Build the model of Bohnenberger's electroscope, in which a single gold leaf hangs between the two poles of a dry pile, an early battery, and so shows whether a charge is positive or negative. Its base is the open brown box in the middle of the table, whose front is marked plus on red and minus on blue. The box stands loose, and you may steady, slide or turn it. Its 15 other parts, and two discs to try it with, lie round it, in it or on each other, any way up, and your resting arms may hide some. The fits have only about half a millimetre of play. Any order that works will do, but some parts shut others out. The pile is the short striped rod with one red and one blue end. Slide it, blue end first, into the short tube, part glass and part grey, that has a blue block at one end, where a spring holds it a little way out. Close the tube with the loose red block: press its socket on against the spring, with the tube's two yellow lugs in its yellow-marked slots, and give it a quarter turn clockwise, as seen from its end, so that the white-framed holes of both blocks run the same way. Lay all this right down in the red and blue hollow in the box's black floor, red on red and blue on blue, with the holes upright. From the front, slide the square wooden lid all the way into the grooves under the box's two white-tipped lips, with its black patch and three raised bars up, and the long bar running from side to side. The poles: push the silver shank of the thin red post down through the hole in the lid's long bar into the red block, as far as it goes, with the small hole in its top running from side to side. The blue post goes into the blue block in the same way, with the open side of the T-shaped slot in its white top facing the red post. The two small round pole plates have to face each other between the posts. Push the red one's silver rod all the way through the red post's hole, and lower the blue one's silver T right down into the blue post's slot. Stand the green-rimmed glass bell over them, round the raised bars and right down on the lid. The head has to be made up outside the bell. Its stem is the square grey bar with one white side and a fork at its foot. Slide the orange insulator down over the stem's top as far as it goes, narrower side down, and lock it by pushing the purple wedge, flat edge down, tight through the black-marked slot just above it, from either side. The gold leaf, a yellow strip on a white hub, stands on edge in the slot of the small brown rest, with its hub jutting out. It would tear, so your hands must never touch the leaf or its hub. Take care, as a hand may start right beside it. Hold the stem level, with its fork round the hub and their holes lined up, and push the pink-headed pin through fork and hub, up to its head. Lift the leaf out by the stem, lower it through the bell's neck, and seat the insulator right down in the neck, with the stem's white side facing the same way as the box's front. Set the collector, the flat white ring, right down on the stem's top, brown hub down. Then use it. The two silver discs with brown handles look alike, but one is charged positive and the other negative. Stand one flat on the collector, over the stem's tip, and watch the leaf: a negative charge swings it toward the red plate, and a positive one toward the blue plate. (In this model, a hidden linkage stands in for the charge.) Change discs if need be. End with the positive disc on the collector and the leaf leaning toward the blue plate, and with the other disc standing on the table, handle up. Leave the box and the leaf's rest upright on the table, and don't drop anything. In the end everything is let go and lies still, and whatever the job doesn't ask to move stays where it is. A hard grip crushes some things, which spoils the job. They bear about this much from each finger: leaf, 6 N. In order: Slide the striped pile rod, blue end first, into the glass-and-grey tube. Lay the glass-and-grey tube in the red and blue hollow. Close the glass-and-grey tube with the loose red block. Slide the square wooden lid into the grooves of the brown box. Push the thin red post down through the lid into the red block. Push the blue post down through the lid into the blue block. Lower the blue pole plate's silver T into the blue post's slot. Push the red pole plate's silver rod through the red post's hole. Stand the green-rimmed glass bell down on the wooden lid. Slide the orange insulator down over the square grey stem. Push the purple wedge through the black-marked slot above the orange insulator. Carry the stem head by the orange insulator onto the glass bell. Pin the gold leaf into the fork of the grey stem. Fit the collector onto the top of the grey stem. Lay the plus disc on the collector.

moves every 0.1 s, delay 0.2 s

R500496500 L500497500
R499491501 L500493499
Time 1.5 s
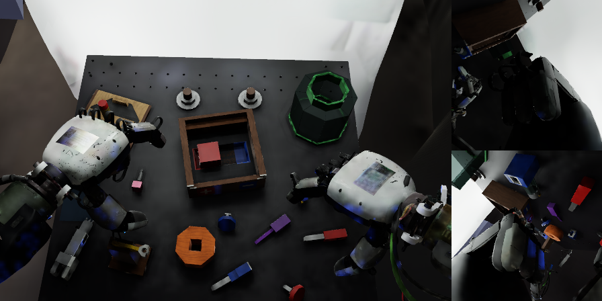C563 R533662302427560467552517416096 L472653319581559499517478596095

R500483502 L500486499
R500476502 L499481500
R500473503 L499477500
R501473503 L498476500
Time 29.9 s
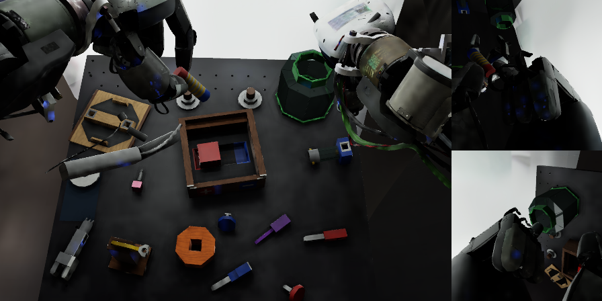C563 R542642350464593501518508402057 L488607329576564485510510599014

R511529481496501497500
R507520487497500497500
R505518492498500497500
R502516495
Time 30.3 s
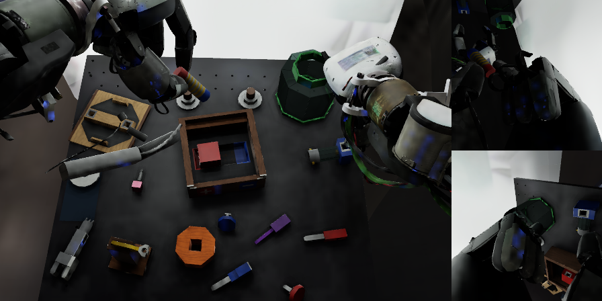C563 R546652342465594498514503401057 L488607329576564485510510599014

R502517495499499498500
R500514496
R499511497499499499500
R499509498
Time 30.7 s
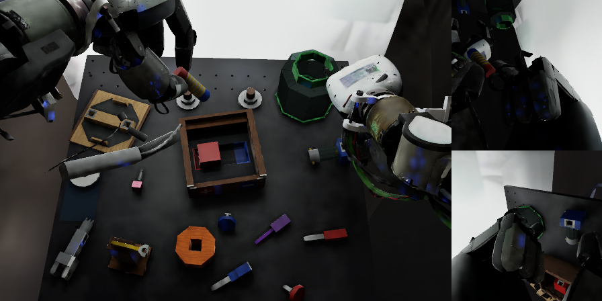C563 R548659339467594497512501401057 L488607329576564485510510599014

R498507499
R499506500
R499507501500499499500
R498508501
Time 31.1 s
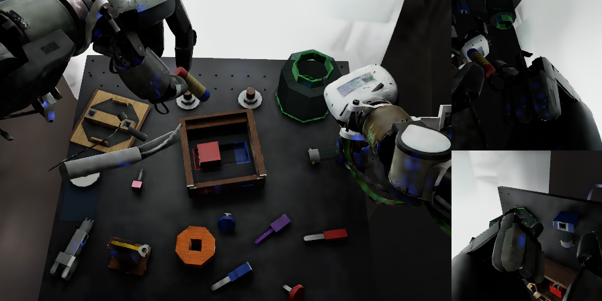C563 R548662338467594496512500401057 L488607329576564485510510599014

R498506501
R498503501
R498501501
hold
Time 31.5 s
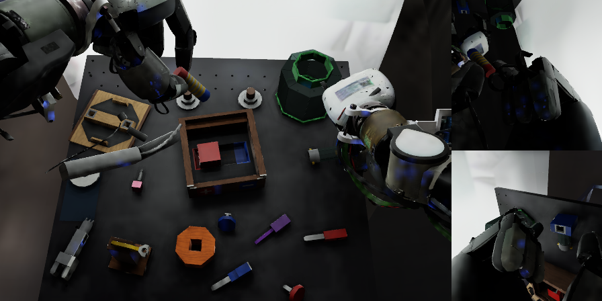C563 R548664338468595496512500401057 L488607329576564485510510599014

hold
hold
hold
hold
hold
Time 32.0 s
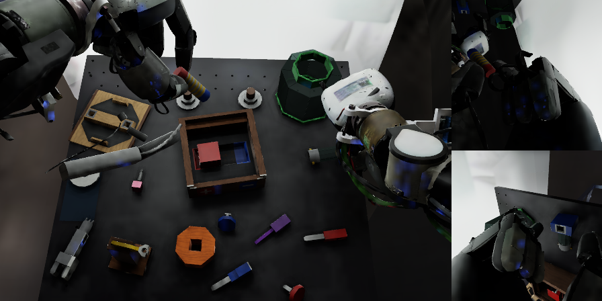C563 R548664339468595496513500401057 L488607329576564485510510599014

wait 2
R500503500
R499506500
R499506500
R499506500499499500500
R499506500
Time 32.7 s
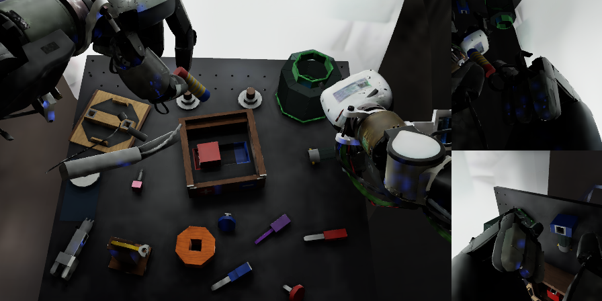C563 R547665339468595496513500401057 L488607329576564485510510599014

R499506500
R499506500
R499506500
R500506500
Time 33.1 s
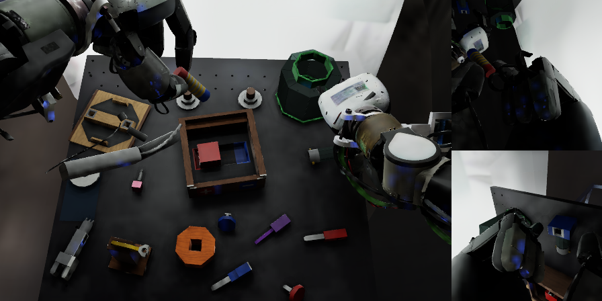C563 R547667339468595495514500401057 L488607329576564485510510599014

R500506500
R500504500
hold
hold
